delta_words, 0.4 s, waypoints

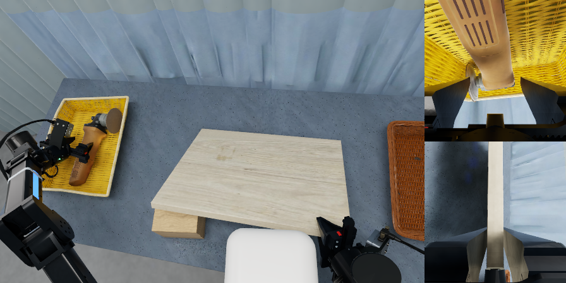R 110 662 121, -30 52 80, 8 -83 56, 17. L -565 800 430, 20 70 69, -94 -7 34, 69. Camera 881, -15 88 44, 99 17 0

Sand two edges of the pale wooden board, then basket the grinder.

R left 11 down 25 away 40 tipaway 5 cw 1 tipright 2 close 17 L left 9 up 3 near 65 tipnear 10 ccw 3 open 2
